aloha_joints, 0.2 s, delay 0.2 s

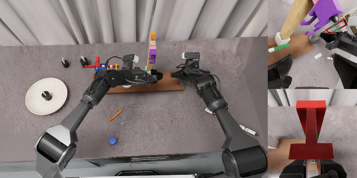R joints 12 92 -74 -12 31 17, 457 -234 130, 72 1 -70, 2 -100 0, 14. L joints -31 107 -101 -37 45 -1, 394 -71 180, 35 -72 -60, -41 -69 60, 89. Camera 2 9 852, 45 -1 -89, -3 -100 0
[-0.540, 1.864, -1.770, -0.639, 0.781, -0.011, 0.90, 0.214, 1.603, -1.291, -0.202, 0.535, 0.292, 0.14]

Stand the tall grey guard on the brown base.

[-0.540, 1.864, -1.771, -0.639, 0.781, -0.011, 0.90, 0.213, 1.613, -1.280, -0.207, 0.522, 0.308, 0.00]
